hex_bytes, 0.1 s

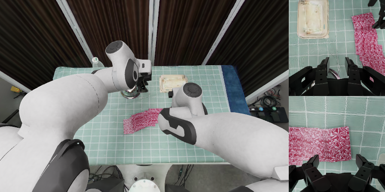R 155 845 247, -5 100 0, 100 5 7, 77. L -1 754 381, 34 94 -2, -4 0 -100, 33. Camera 896, -1 92 40, 100 1 0

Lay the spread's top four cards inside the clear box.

80080382F8008008001798008008008008008009CC
